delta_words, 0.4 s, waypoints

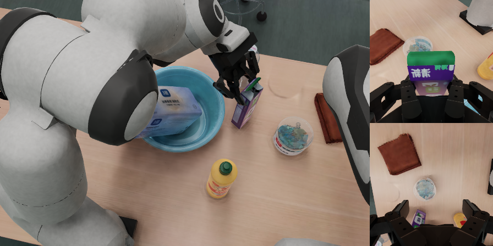R 345 740 326, -1 100 -1, -21 -1 -98, 85. L 163 890 449, 52 71 -48, -68 0 -73, 44. Camera 1061, 0 92 38, 100 0 0

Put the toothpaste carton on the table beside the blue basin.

L right 9 down 4 away 1 tipaway 0 close 40
